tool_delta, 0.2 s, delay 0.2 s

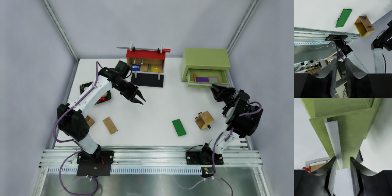R 410 827 570, -21 19 96, -4 98 -21, 27. L -37 732 423, 58 82 -2, 62 -42 67, 17. Camera 951, -1 86 51, 100 1 0

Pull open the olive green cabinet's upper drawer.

R502497492500501497501 L500500500500500500499
